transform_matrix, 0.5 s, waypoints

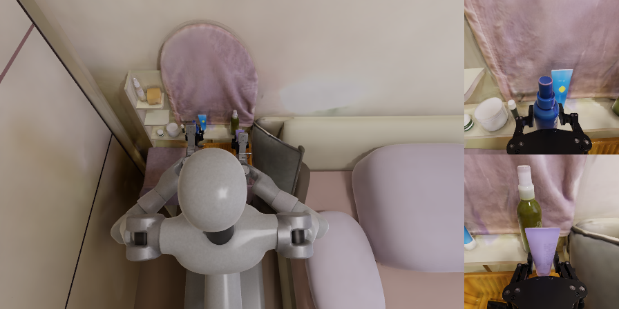R 549 -87 61, 96 2 -26, 2 -100 0, 34. L 575 139 97, 97 1 -25, 1 -100 0, 40. Camera -162 -22 1141, 50 -2 -87, -1 -100 2
right matrix: 0.264 0.019 0.964 0.549 0.007 -1.000 0.018 -0.087 0.964 0.002 -0.264 0.061; gripper: 0.034
left matrix: 0.254 0.009 0.967 0.575 0.001 -1.000 0.009 0.139 0.967 -0.001 -0.254 0.097; gripper: 0.040

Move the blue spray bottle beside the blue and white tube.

right matrix: 0.264 0.019 0.964 0.549 0.007 -1.000 0.018 -0.086 0.964 0.002 -0.264 0.061; gripper: 0.019
left matrix: 0.262 -0.030 0.965 0.567 0.000 -1.000 -0.031 0.063 0.965 0.008 -0.262 0.095; gripper: 0.028
